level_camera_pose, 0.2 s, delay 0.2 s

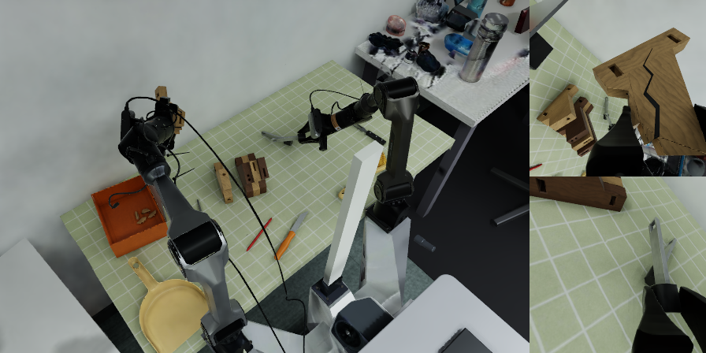R 128 1087 1002, -74 66 14, -12 -34 93, 28. L -236 792 784, 12 55 83, 17 -83 53, 64. Camera 1147, 0 79 61, 100 0 0
R532772500426566514488466593028 L441698446512555583517417553064

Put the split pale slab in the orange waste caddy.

R530776496425566506478466592016 L429697439495552585536422551053
